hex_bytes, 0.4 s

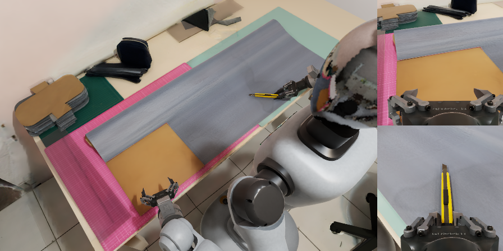R 480 1036 812, -70 71 6, 8 0 100, 28. L -131 921 287, -35 58 73, 91 1 42, 102. Camera 1053, 0 86 51, 100 0 0

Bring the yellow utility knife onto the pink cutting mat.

87681179D80D7FA80BFFF81883E83C8147D97E512E
